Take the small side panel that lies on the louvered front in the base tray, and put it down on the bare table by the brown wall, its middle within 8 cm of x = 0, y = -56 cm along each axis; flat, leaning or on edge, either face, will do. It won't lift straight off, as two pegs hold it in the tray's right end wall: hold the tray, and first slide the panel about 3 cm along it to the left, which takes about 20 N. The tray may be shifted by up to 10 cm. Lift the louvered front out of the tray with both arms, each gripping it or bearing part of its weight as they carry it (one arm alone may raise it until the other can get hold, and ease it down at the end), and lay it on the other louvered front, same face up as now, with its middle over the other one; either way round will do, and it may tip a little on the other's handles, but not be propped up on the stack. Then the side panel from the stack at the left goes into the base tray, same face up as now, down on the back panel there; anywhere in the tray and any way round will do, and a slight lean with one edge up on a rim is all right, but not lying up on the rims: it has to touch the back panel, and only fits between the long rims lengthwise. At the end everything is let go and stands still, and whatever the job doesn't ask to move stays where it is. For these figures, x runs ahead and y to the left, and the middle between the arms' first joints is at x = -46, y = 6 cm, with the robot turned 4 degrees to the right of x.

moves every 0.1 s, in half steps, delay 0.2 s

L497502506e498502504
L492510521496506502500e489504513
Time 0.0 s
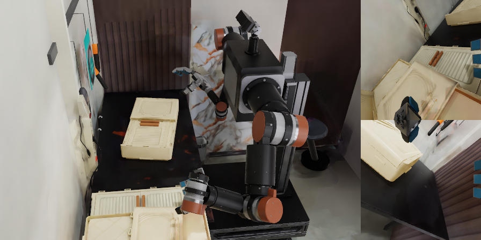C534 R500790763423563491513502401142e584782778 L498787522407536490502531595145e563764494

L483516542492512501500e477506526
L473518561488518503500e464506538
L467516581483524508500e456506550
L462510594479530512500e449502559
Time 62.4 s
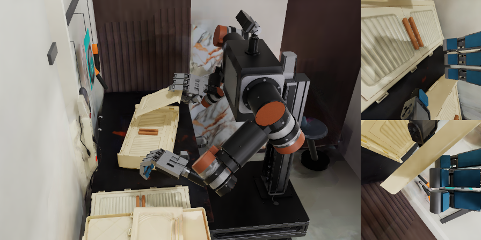C534 R488764705422539549549587509000e559779790 L476799582471594517405472488056e537739502

R500494500
R500496500
hold
hold
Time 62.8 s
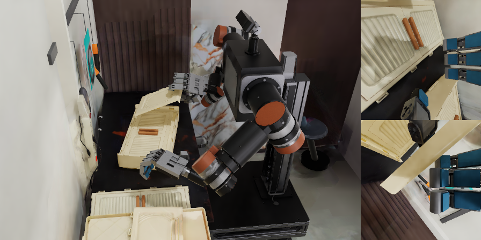C534 R488763705422539549549587509000e559779790 L476799582471594517405472488056e537739502

hold
R493502511e503498506
R476508540498506502500e512494519
R456518576496514502500e523492529
R442526604496518502500e534488540
R438530628498520504500e541482547
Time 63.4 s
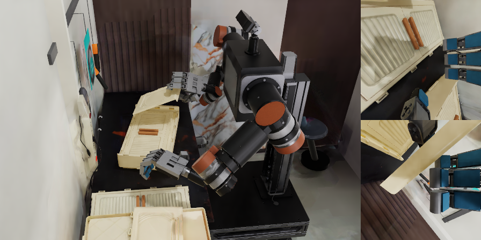C534 R484765711423540551549587506000e562779793 L476799582471594517405472488056e537739502

R442532643500518504500e543478549
R453532642502516502500e543476549
R464526629504514502500e538478540
R475520604504510500500e531480531
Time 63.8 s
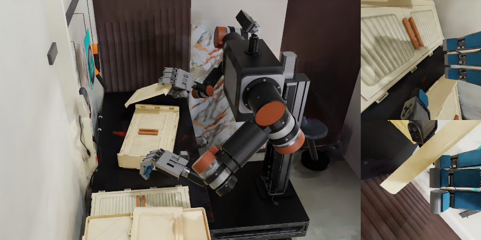C534 R470772742430540560547588497000e570775803 L476799582471594517405472488056e537739502

R487512565504506500500e520486520
R497504526e507494509
R500500504
hold
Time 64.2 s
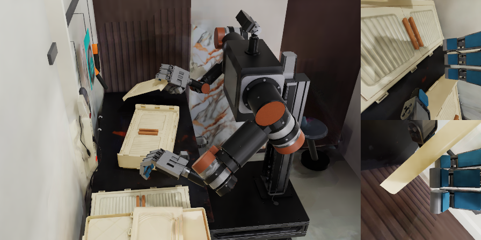C534 R467775756433538564547588496000e575772808 L476799582471594517405472488056e537739502

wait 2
R491518525498502496500e504498502
R475556582493510489500e513496505
R472580626490518485500e522496504
R485564605491514487500e518498504
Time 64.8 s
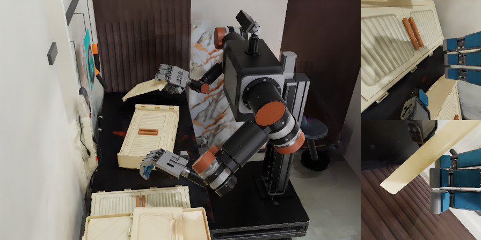C534 R464781764436543564550586492000e576771808 L476799582471594517405472488056e537739502

R495528548498506496500e508498503
R499506510
hold
hold
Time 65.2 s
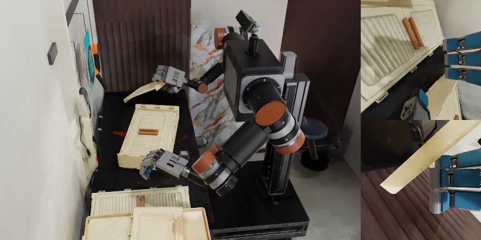C534 R462789777443548567554583486000e579771809 L476799582471594517405472488056e537739502

hold
R500506500498500498500
R500516500
R498520500498500496500
R498518500
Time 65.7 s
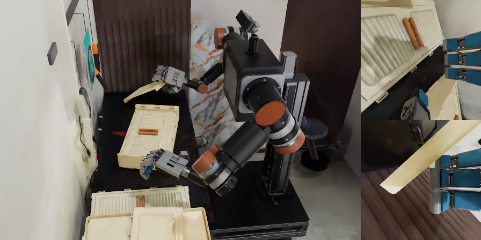C534 R462790777443549566554583486000e578771809 L476799582471594517405472488056e537739502

R500518502498500498500
R498518500498500496500
R498518500
R498518500498500498500
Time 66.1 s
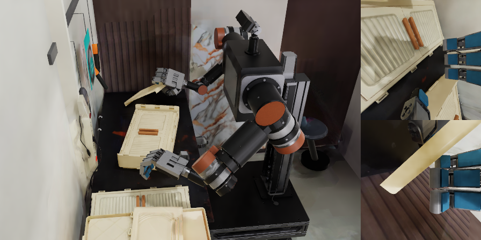C534 R462794777445551566557581485000e578772808 L476799582471594517405472488056e537739502

R498518500498500496500
R500518500
R500516500498500498500
R502516500496498496500
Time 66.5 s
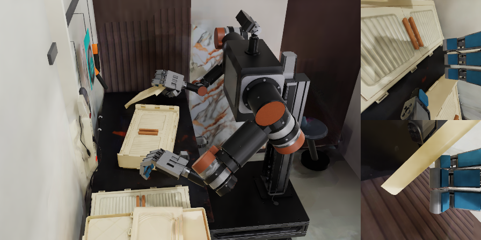C534 R462798777446553566558580484000e577772807 L476799582471594517405472488056e537739502

R504518498497498494500
R506518499497500494500
R506518497
R506518497496498496500
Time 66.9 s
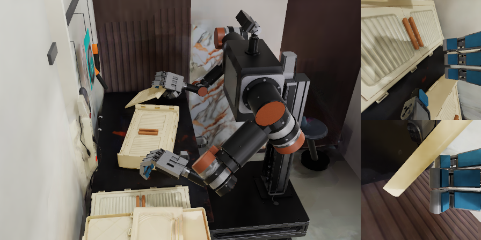C534 R462801777447556564561577483000e577772807 L476799582471594517405472488056e537739502

R506518497497498494500
R508518499497498494500
R508520497496498496500
R506520497498500496500
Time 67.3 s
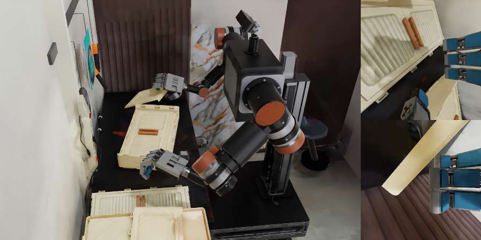C534 R464805776449560562564574482000e578772807 L476799582471594517405472488056e537739502

R506518497497500494500
R506516499497498494500
R506516499496498496500
R508518497496500496500
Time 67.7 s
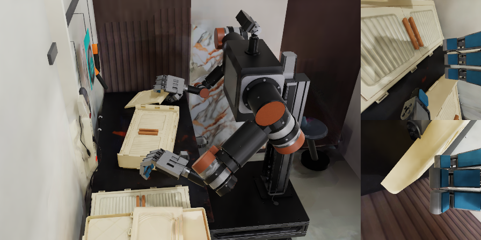C534 R465809776451563560567571481000e579772806 L476799582471594517405472488056e537739502

R508518497496500496500
R506516497496498496500
R504514498498498496500
R504514498498500496500
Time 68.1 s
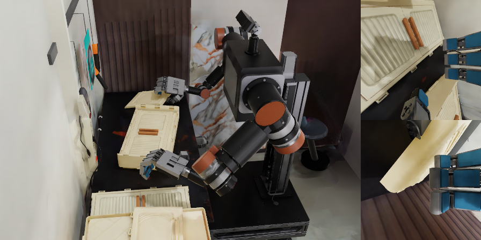C534 R466812775452566558569569479000e579772806 L476799582471594517405472488056e537739502

R504512498498500496500
R504510498
R504510498498500498500
R504510498496500496500
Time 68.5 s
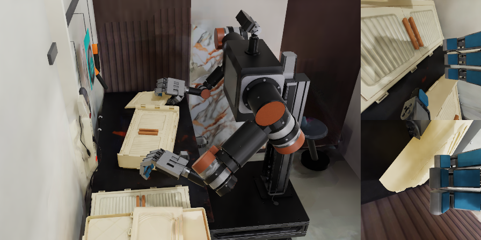C534 R467815775454567558571567479000e580772806 L476799582471594517405472488056e537739502

R504508498
R504506498
R504508498500498498500
R502508498
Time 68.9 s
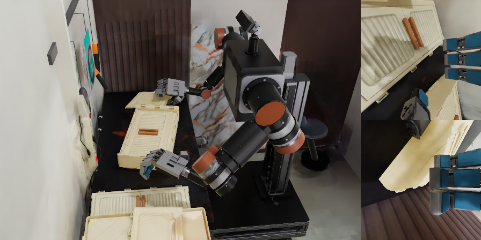C534 R468816775455569557572566478000e580772806 L476799582471594517405472488056e537739502

R502506500498500498500
R502504500
R502504500
R502506498
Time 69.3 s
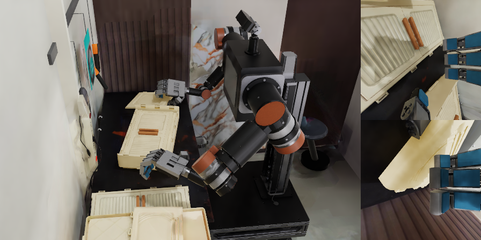C534 R468817775455570556573564478000e580772806 L476799582471594517405472488056e537739502

R502506498498500498500
R502504498
R502504500
R502506500498498498500
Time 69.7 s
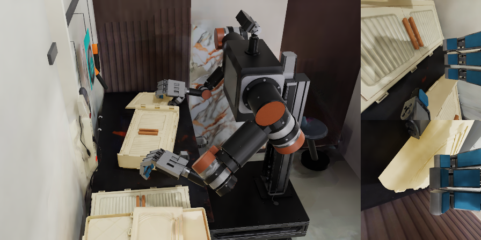C534 R469818774456571555574564478000e580772806 L476799582471594517405472488056e537739502

R502506498
R502504498
hold
hold
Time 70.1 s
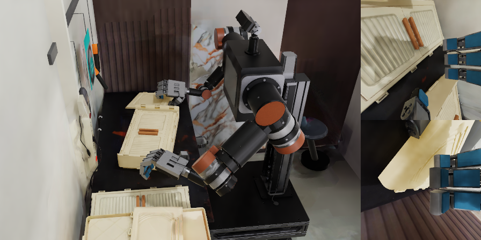C534 R469819774456571555574563478000e580772806 L476799582471594517405472488056e537739502

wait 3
R500502500500500498540
R500502500500500498540
R500498502500500500540
R500498502500500500540
R500500500500500500540
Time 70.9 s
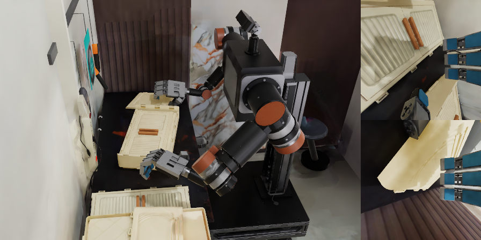C534 R469819774457572554575562478047e580772807 L476799582471594517405472488056e537739502

R500500500500500500540
R500500500500500500537
R500500500500500500521
R500500500500500500506
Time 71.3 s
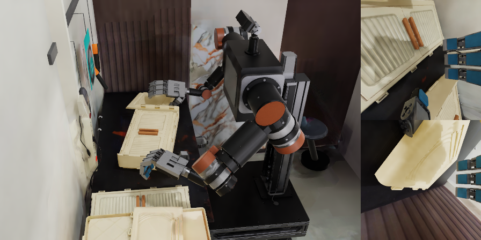C534 R469819774457572554575562478111e580772807 L476799582471594517405472488056e537739502

hold
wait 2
R504500502487506495500
R508500505475512489500
R510502505471514487500
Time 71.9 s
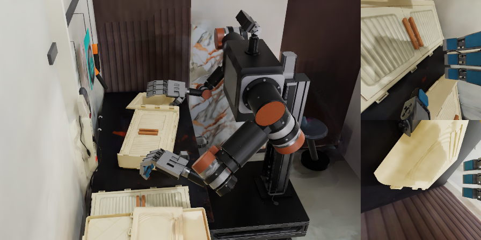C534 R469819775459575552576560474116e581772806 L476799582471594517405472488056e537739502

R510502505469514487500
R510504505471514487500
R510506503473514487500
R506504501483508492500
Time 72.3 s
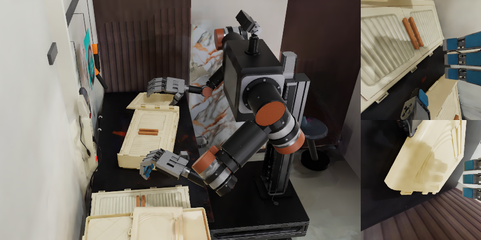C534 R471820776470587539577546456116e585772805 L476799582471594517405472488056e537739502

R504504502487506495500
R504506504483508492500
R506506503483508492500
R504504500488506495500
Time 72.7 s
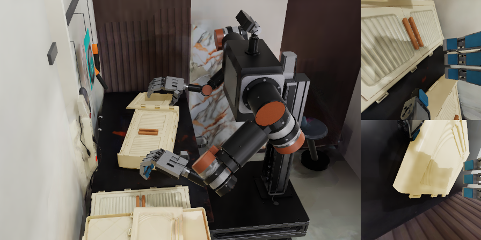C534 R472821776480594527576532444116e588773803 L476799582471594517405472488056e537739502

R504504500488506495500
R504506502488506495500
R504506502490504497500
R502504502490504497500
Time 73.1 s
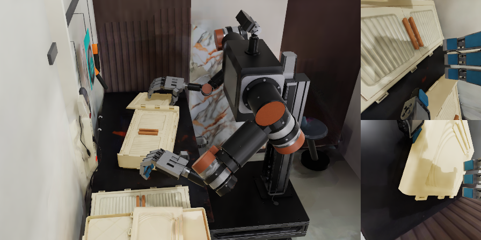C534 R473822777485597519575524438117e590773802 L476799582471594517405472488056e537739502

R502504502490504495500
R502502500492504495500
R502502500494502497500
R502502500494502497500
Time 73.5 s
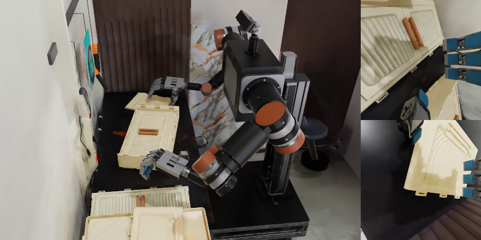C534 R474823777488599513573517434117e591773801 L476799582471594517405472488056e537739502

R504504502492504497500
R504504502490504497500
R502504502492504497500
R502504502492504497500
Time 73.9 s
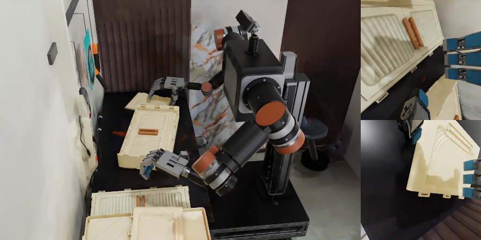C534 R474824777491599507572512432117e591773801 L476799582471594517405472488056e537739502

R502504500492504495500
R502504500492504495500
R502502500494504497500
hold
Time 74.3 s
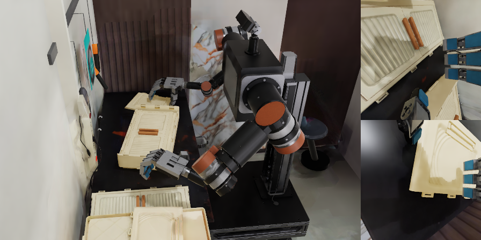C534 R475824777494600502570506429117e592774800 L476799582471594517405472488056e537739502

hold
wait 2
R489486489498498504500e492502501
R464448458495496512500e472508499
R440406421494496521500e446516494
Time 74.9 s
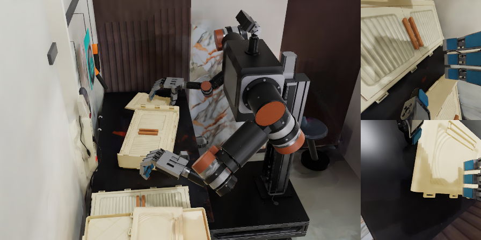C534 R474823776493600500570505429117e590775799 L476799582471594517405472488056e537739502

R433376392489494525500e427520490
R443366377485492523500e415518487
R461372375486490519500e409514486
R480392383489488513500e411506486
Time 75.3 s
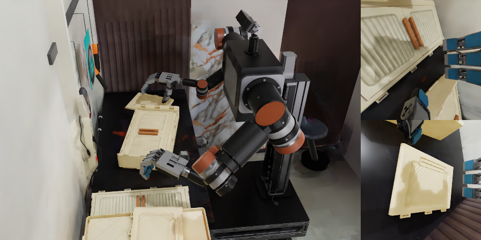C534 R461799756477597493571511431117e578777797 L476799582471594517405472488056e537739502

R497420401493488505500e421502487
R504446426498488500500e439498489
R505470456498492500500e464498494
R502490482e486500497
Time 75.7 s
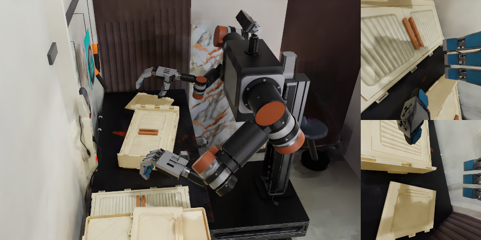C534 R460782735474596486576511436117e563778795 L476799582471594517405472488056e537739502

hold
hold
hold
hold
